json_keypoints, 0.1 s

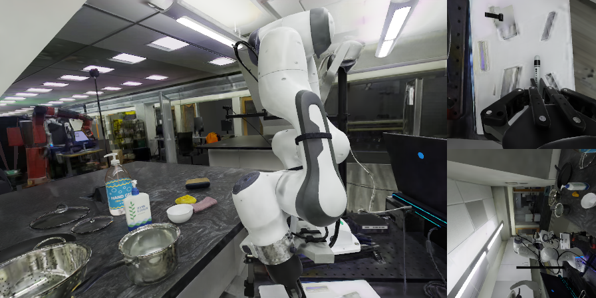R 80 286 -17, -35 -2 -94, -2 100 -1, 11. Camera 184 736 443, 12 -98 -15, -99 -11 -8
{"arm": {"points": [122.0, 287.8, 95.2, 80.4, 270.3, -17.1, 79.6, 301.7, -17.4]}}

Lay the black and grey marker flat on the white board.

{"arm": {"points": [118.6, 293.1, 92.5, 75.5, 282.7, -19.4, 75.3, 302.7, -19.4]}}
